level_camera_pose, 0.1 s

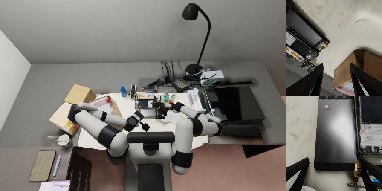R 90 1198 567, -61 79 -2, -1 1 100, 89. L -67 1080 458, -6 94 34, -64 23 -73, 49. Camera 1226, -1 85 52, 100 1 0
R522799392439579498499501600089 L483770364494594534436523427049

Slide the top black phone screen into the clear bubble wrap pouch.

R522799392439579500500500600049 L483770364494594534436523427050
